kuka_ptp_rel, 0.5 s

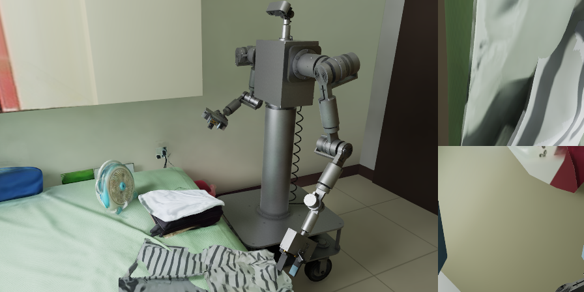R joints 88 -71 63 74 -47 54 21, 290 -199 433, 38 92 5, -76 34 -55, 55. L joints -73 -89 80 -55 -103 -4 11, 244 529 24, 59 22 -78, 78 11 62, 82. Camera 855 1408 923, -33 -88 -34, -94 35 0

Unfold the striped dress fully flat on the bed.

R: GRIP(54.7)
L: PTP_REL {A1 -2.17, A2 -0.86, A3 -3.86, A4 2.92, A5 0.64, A6 2.01, A7 3.03}
